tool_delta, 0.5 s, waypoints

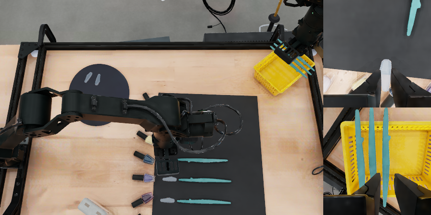R 365 776 473, 1 100 -3, -76 -1 -65, 13. L -6 838 216, -2 100 -1, 8 -1 -100, 8. Camera 887, -1 93 37, 100 2 0

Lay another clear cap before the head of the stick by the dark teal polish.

R500500500500500500499 L512526503500500512494
